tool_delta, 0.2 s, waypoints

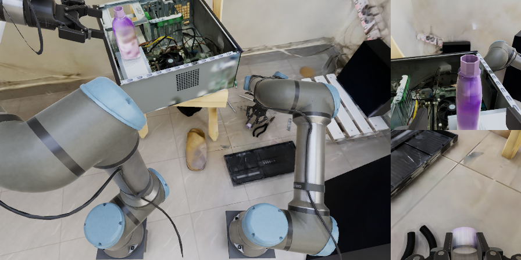R 331 1146 720, -45 73 -52, -75 1 66, 29. L -247 415 583, 90 37 22, 24 0 -97, 88. Camera 1182, 1 86 51, 100 -2 0

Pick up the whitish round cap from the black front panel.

R506487479500481501471 L500500500500500500500
